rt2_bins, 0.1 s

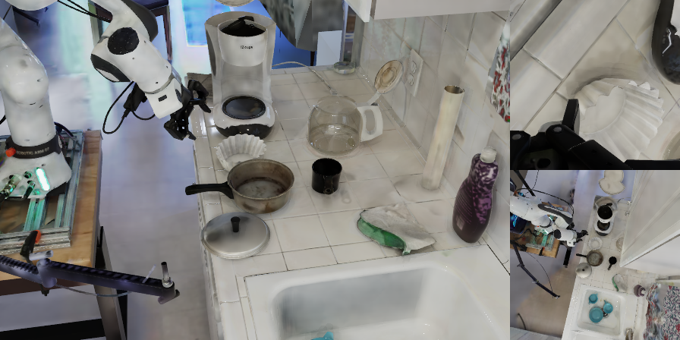R 431 -95 127, 45 32 -83, 56 63 54, 76. Camera 351 -1324 870, 14 80 -59, 98 -18 0

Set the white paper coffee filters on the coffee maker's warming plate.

0 129 122 127 129 129 126 27
